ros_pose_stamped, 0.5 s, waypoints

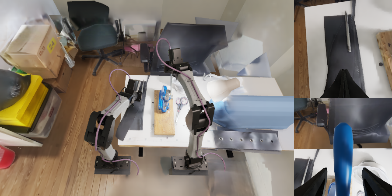R 540 -126 253, 70 -1 -71, -2 -100 0, 51. L 418 103 110, 58 -12 -80, -19 -98 1, 0. Camera -93 18 984, 48 1 -88, 1 -100 -1
right_pose: {position: {x: 0.5397, y: -0.1259, z: 0.2528}, orientation: {x: 0.925, y: -0.007, z: 0.379, w: 0.002}}
right_gripper: {position: 0.0511}
left_pose: {position: {x: 0.4184, y: 0.1027, z: 0.1103}, orientation: {x: 0.946, y: -0.087, z: 0.311, w: 0.035}}
left_gripper: {position: 0.0000}

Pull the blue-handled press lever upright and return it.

right_pose: {position: {x: 0.5403, y: -0.1261, z: 0.2550}, orientation: {x: 0.924, y: -0.008, z: 0.382, w: 0.002}}
right_gripper: {position: 0.0500}
left_pose: {position: {x: 0.4261, y: 0.1058, z: 0.1181}, orientation: {x: 0.939, y: -0.080, z: 0.334, w: 0.026}}
